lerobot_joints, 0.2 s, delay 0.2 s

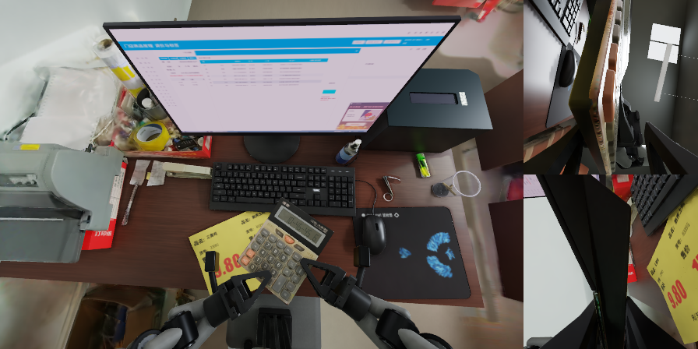R joints -31 82 -100 -132 116 -11 -37, 216 -37 149, 56 82 -15, -20 -5 -98, 21. L joints -29 87 -102 -131 113 -8 -46, 188 49 156, 54 -84 -7, 18 3 98, 49. Camera 280 48 650, 27 4 -96, 4 -100 -3
{"right_j1.pos": -31.2, "right_j2.pos": 82.1, "right_j3.pos": -100.1, "right_j4.pos": -132.0, "right_j5.pos": 116.3, "right_j6.pos": -11.1, "right_j7.pos": -37.0, "right_grip.pos": 23, "left_j1.pos": -28.7, "left_j2.pos": 86.9, "left_j3.pos": -101.7, "left_j4.pos": -131.2, "left_j5.pos": 113.1, "left_j6.pos": -7.6, "left_j7.pos": -46.4, "left_grip.pos": 55}

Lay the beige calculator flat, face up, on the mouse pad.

{"right_j1.pos": -32.4, "right_j2.pos": 89.2, "right_j3.pos": -102.5, "right_j4.pos": -131.9, "right_j5.pos": 114.2, "right_j6.pos": -7.1, "right_j7.pos": -43.2, "right_grip.pos": 0, "left_j1.pos": -32.1, "left_j2.pos": 96.7, "left_j3.pos": -102.4, "left_j4.pos": -128.2, "left_j5.pos": 108.6, "left_j6.pos": 0.2, "left_j7.pos": -54.3, "left_grip.pos": 56}
